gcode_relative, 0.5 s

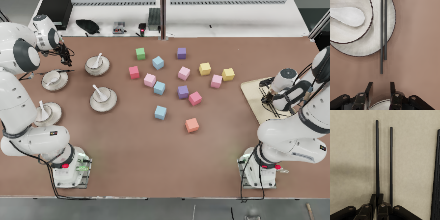R 369 -696 21, 5 -20 -98, 25 -95 21, 6. L 633 646 108, 0 -1 -100, 99 15 0, 29. Camera -242 -7 1119, 45 0 -89, 0 -100 0

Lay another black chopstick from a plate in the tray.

T1 G91 G1 X-0.6 Y0.2 Z-0.4 A0.0 B0.0 C0.0 S0.0
T2 G91 G1 X0.0 Y0.0 Z0.0 A0.0 B0.0 C0.0 S29.6
